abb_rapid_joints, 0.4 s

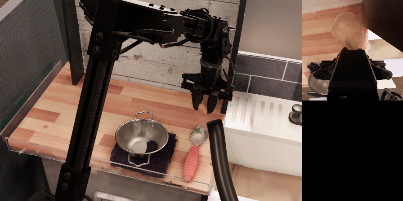R joints -16 28 3 -1 61 -10, 353 -104 57, -4 1 -100, -10 -99 0, 17. Camera -211 -176 560, 71 23 -66, 30 -95 0
MoveAbsJ [-16.0,27.8,3.4,-0.7,61.4,-10.0], vmax, fine, tool0;
g_MoveTo 16.7;

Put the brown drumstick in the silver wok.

MoveAbsJ [-12.9,21.2,9.5,-3.9,70.2,-15.9], vmax, fine, tool0;
g_MoveTo 0.0;
